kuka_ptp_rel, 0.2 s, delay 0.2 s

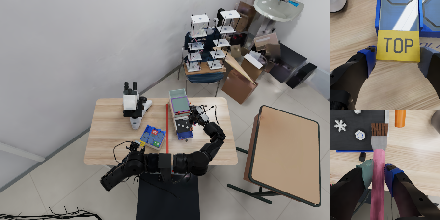R joints 65 40 -68 70 70 -19 -80, 342 -187 193, -1 0 -100, 17 -98 0, 13. L joints 28 -51 22 95 -35 4 -11, 207 198 95, 76 -31 -57, -38 -93 0, 46. Camera -167 -11 1354, 47 2 -88, 1 -100 -2

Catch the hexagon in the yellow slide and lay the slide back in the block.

R: GRIP(0.0)
L: PTP_REL {A1 4.20, A2 -3.88, A3 -2.95, A4 6.54, A5 -2.54, A6 2.22, A7 1.88}
L: GRIP(0.4)
